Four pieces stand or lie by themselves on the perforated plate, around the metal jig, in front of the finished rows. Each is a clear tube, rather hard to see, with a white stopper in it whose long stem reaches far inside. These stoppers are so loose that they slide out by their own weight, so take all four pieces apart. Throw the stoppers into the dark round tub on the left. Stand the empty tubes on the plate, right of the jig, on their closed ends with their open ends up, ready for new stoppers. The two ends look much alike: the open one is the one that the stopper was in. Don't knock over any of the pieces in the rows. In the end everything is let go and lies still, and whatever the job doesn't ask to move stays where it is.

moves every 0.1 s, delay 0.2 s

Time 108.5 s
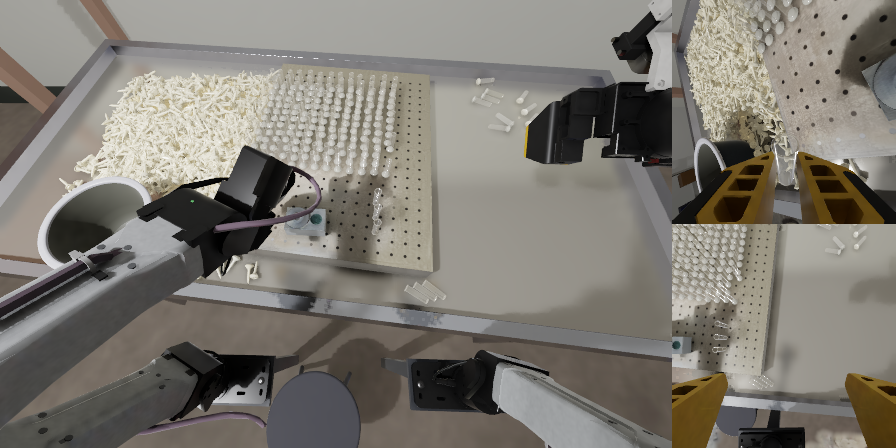C564 R571562307502586551600500497094 L456611314470575559571559462013

L540514491509504485500
L539514490508504485500
L539515489508504485500
L539515488507504484500
L538516488506504484500
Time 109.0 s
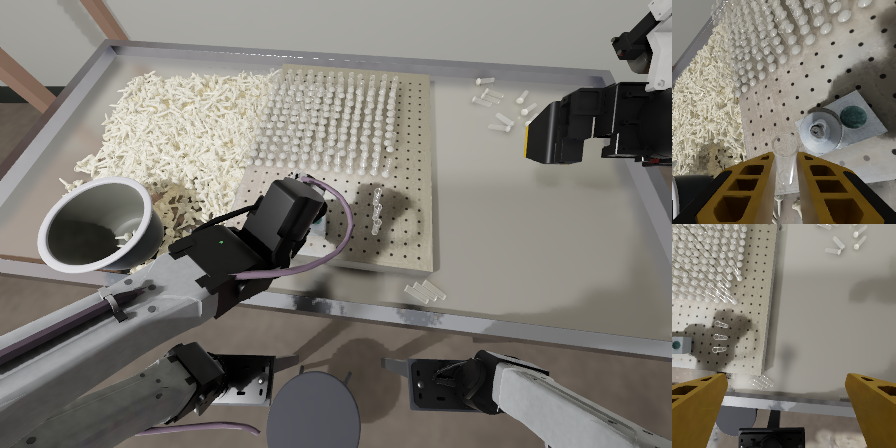C564 R571562307502586551600500497094 L475612313494567574579548463013

L537517487506504484500
L537521486505505485500
L535528485503505486500
L533532485502505487500
L532535484501505487500
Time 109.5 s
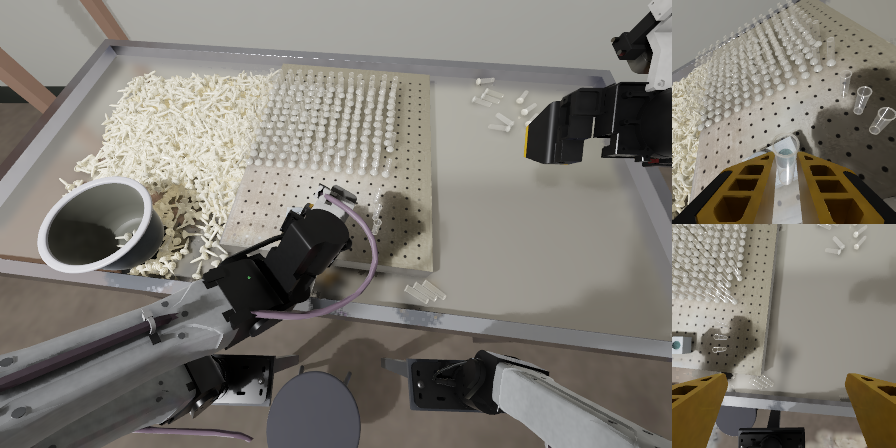C564 R571562307502586551600500497094 L494610310520551583587530461013

L532537483501506487500
L530540483500506488500
L526542483499506490500
L515539485497504495500
L510538486497503497500
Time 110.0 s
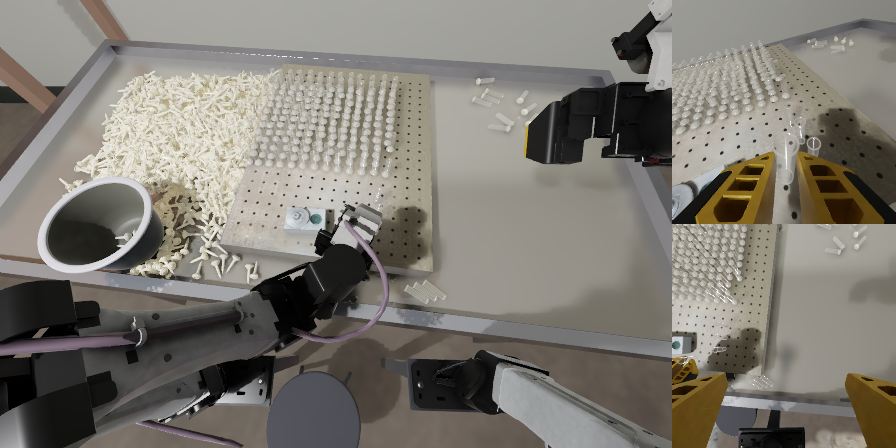C564 R571562307502586551600500497094 L511614307541533585588510454013

L508533487498502497500
L507534487497502498500
L504533488497502500500
L499530491497501501500
L496530492496500503500
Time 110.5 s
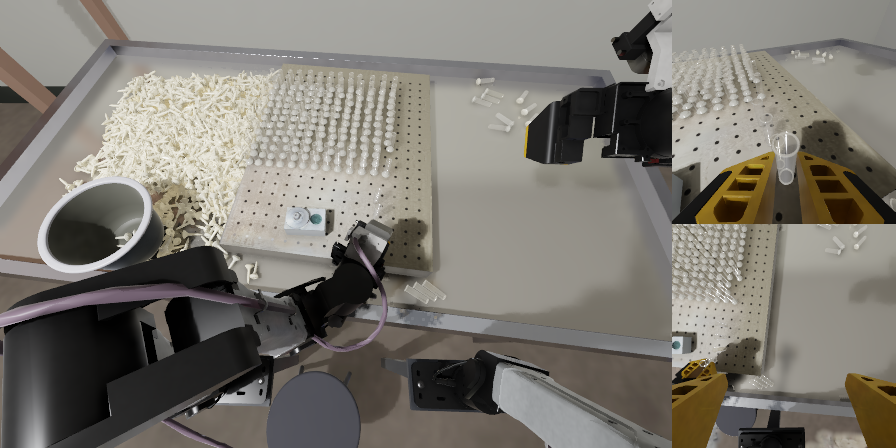C564 R571562307502586551600500497094 L519621305549526583586501449013

L495529492496500504500
L495527492497500503500
L495526492497500503500
L494527492496500504500
L494524493496500504500
